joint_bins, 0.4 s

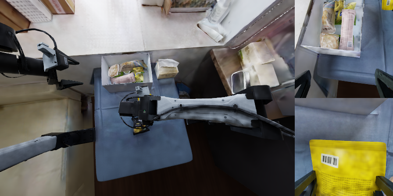R joints 77 116 90 -64 17 73, 132 -36 83, 29 -5 -96, 7 -99 8, 76. L joints -8 86 75 -62 37 72, 299 254 211, 15 -64 -76, -99 -11 -11, 96. Camera 67 -6 569, 20 -9 -98, -16 -99 6

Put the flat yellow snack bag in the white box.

129 128 138 116 128 128 196 128 128 128 128 128 128 251
